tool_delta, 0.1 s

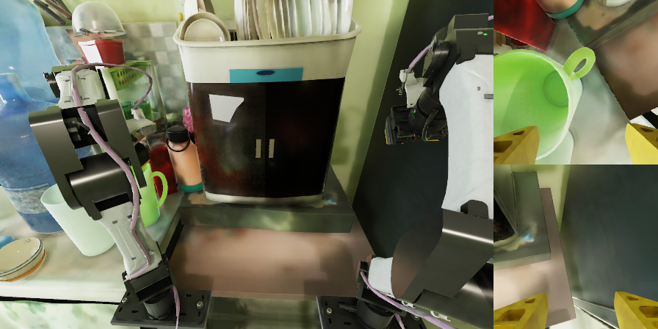R 343 207 437, 32 71 63, 95 -20 -26, 47. L -319 297 534, 10 92 38, 83 13 -55, 60. Camera 559, -2 52 86, 100 3 0

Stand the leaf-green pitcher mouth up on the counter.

R500500500500500500501 L501497496502500501499
